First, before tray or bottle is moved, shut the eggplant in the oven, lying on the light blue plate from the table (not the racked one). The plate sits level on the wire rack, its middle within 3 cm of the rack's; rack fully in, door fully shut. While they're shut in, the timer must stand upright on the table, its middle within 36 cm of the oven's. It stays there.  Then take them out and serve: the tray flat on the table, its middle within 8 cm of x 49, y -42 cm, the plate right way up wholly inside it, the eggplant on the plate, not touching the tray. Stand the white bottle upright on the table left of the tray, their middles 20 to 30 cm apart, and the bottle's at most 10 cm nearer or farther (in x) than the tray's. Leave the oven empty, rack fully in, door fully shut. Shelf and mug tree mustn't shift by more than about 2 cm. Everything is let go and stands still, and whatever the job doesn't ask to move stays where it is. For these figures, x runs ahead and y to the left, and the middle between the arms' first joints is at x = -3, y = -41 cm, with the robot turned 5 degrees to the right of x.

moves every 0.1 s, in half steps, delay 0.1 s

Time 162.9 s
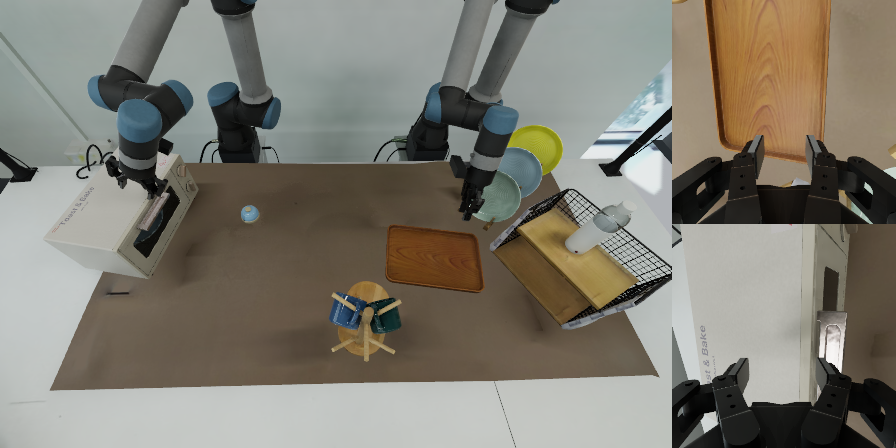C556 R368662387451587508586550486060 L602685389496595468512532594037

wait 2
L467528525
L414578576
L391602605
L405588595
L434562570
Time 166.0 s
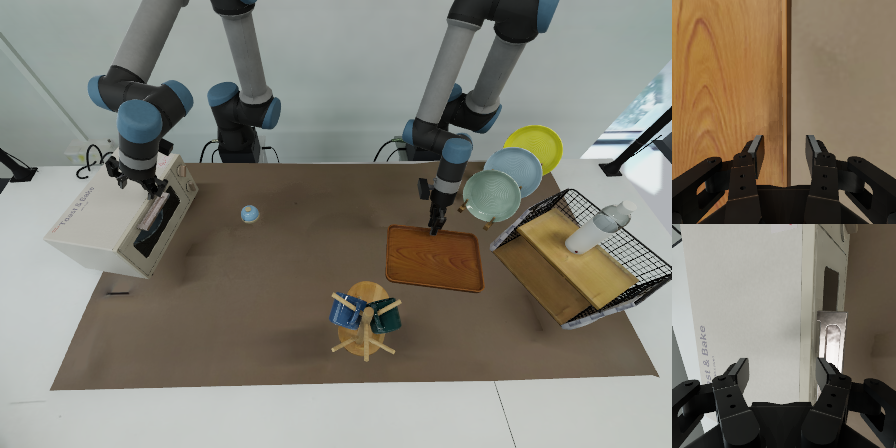C556 R368662387451587508586550486060 L587717396496595468512532594037

hold
hold
L500498502500500500463
L500498502500500500463
L500498502500500500463
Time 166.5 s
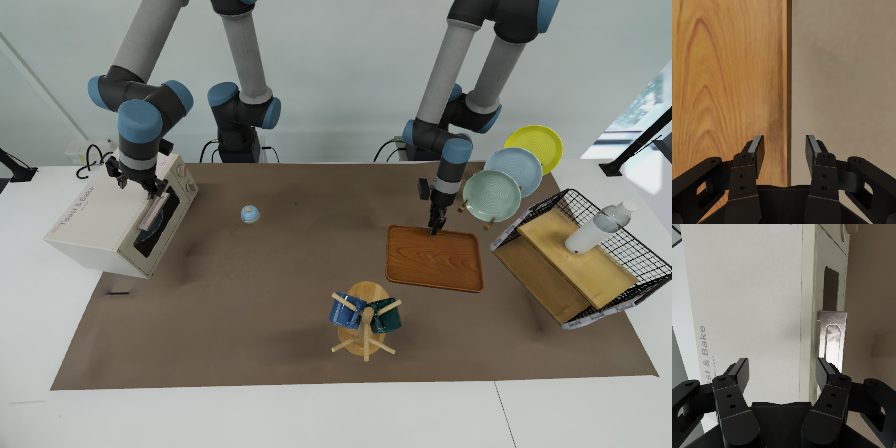C556 R368662387451587508586550486060 L587717396496595468512532594037

L500498500
L500500500500500500474
L500500500500500500488
L498500500500500500493
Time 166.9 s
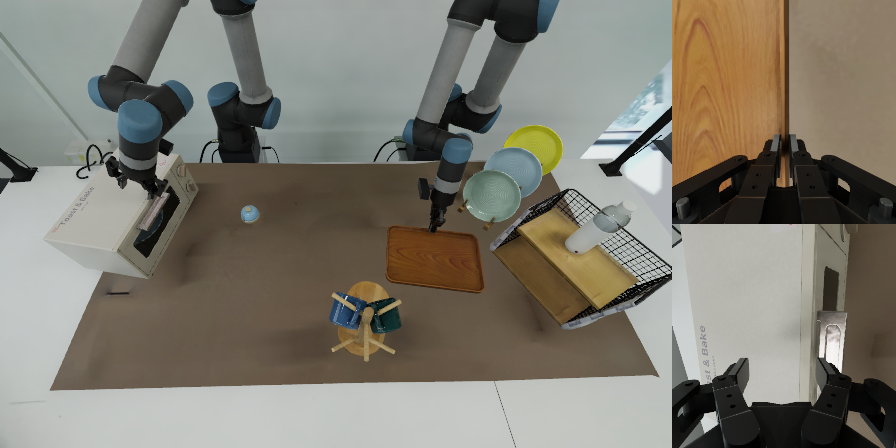C556 R368662387451587508586550486060 L587717396496595468512532594007

L498500500500500500493
L500500500500500500493
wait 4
L500470500
L500440500
L500412500
L498392500
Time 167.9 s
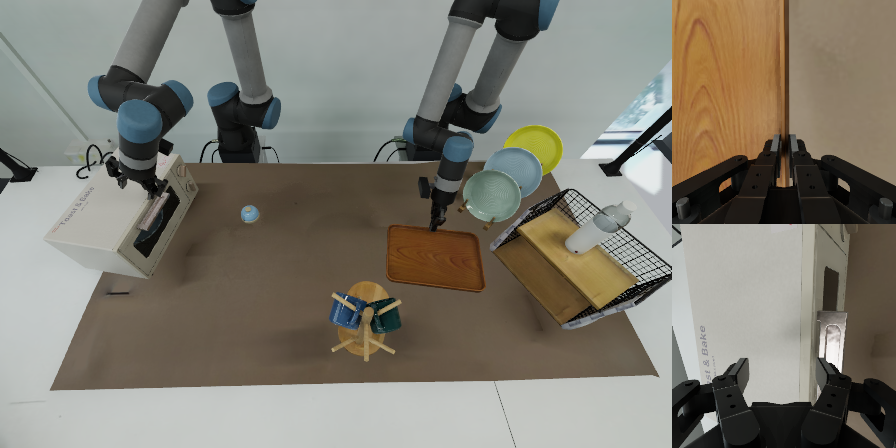C556 R368662387451587508586550486060 L587713396496595468512532594007

L498410498
L498436498
L498462498
L498480498
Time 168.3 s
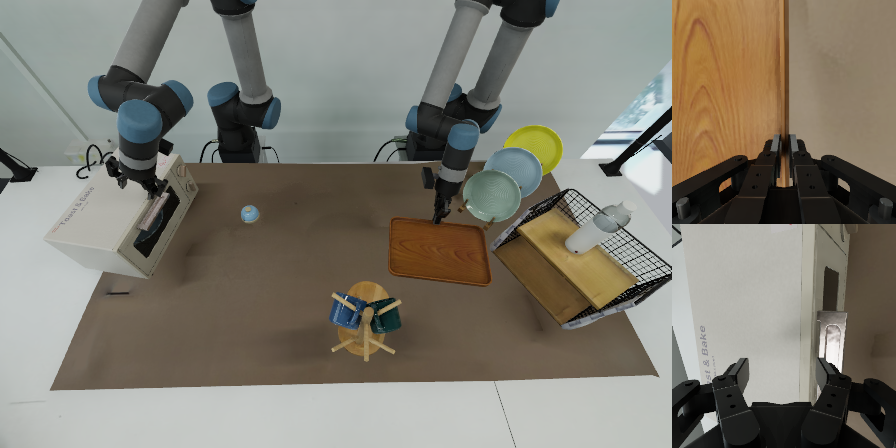C556 R368662387451587508586550486060 L587703396496595468512532594007

L498490498
L498494498
L500496498
hold
